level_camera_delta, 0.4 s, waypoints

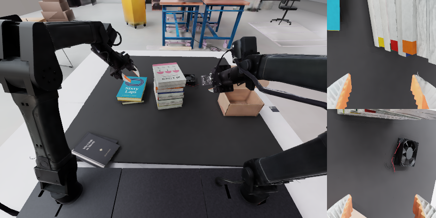R 205 338 509, -27 68 68, -13 -73 67, 49. L -138 342 560, 54 81 21, 83 -56 0, 48. Camera 539, 0 70 72, 100 0 0

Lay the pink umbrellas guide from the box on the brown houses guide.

R498506492499496500501 L500500500500500500499
